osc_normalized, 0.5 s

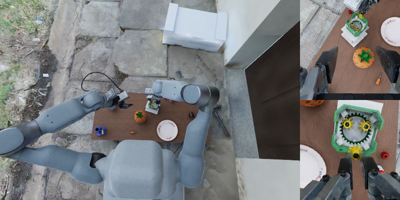R 448 -80 318, 0 0 -100, 100 -7 0, 12. L 389 104 520, 28 -51 -82, -87 -49 1, 55. Camera 70 -38 1529, 31 1 -95, 3 -100 0

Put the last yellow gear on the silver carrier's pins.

[-0.001, 0.050, -0.019, -0.008, 0.002, 0.027, 1.00, 0.001, 0.001, 0.002, 0.006, -0.002, 0.000, -0.09]
